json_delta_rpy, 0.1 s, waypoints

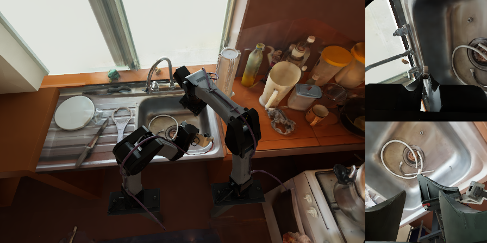R 350 -52 335, 32 -15 -93, -70 -70 -13, 58. L 344 -19 221, 83 -30 -47, -43 20 -88, 9. Camera -162 12 1085, 52 -2 -86, -8 -100 -2

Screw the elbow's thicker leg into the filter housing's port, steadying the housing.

{"right": {"position": {"x": 8.0, "y": -25.8, "z": 20.8}, "rotation": {"roll": -9.8, "pitch": -7.4, "yaw": 0.4}, "grip": 0.73}, "left": {"position": {"x": -0.6, "y": -20.4, "z": 19.3}, "rotation": {"roll": -10.9, "pitch": 3.4, "yaw": 3.1}, "grip": 0.00}}
